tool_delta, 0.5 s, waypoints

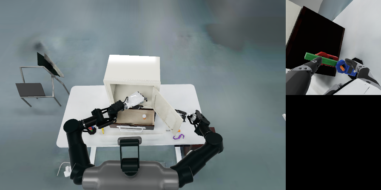R 285 1150 648, -76 31 57, 49 85 20, 42, tips 10 107 204, 8 175 212, -5 121 139, -23 127 137, -41 133 146. L 25 967 601, 54 82 19, 60 -53 60, 38, tips 4 105 200, 6 171 205, 14 120 137, 31 123 129, 49 129 136. Camera 1267, 1 82 57, 100 -1 0

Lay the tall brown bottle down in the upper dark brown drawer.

R500500500500500500503t500500500i500499500 L548532492491472440507t500500500i500500500
